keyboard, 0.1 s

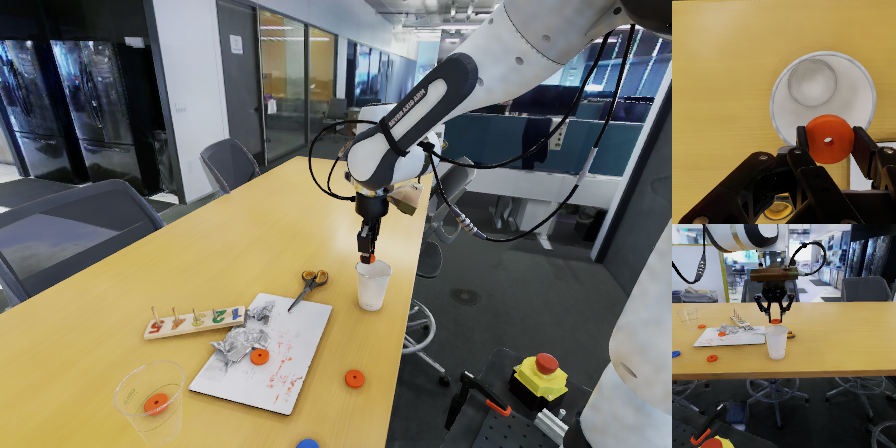R 92 403 689, 2 100 3, -33 3 -94, 37. Camera 547, 1 42 91, 100 -3 0

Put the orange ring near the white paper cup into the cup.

> d3 f1 w1 x37
